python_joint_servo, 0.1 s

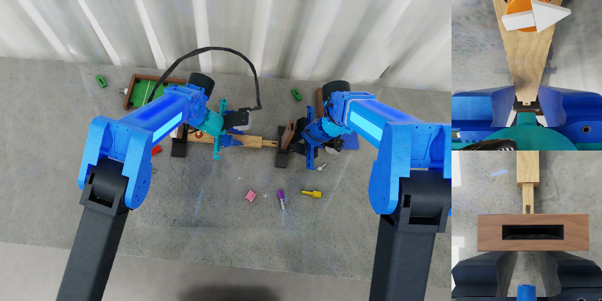R joints 2 145 99 -41 -25 95, 460 -171 20, 4 41 -91, 100 -8 0, 22. L joints -17 157 117 -36 43 72, 473 -27 27, -5 -71 -70, 100 -7 0, 28. Camera 138 -2 750, 38 2 -92, 4 -100 0
right.servo_j([0.033, 2.534, 1.735, -0.717, -0.437, 1.664])
right.gripper.move(0.022)
left.servo_j([-0.296, 2.748, 2.042, -0.635, 0.755, 1.261])
left.gripper.move(0.028)

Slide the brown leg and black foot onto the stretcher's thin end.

right.servo_j([0.037, 2.533, 1.733, -0.711, -0.452, 1.668])
left.gripper.move(0.017)
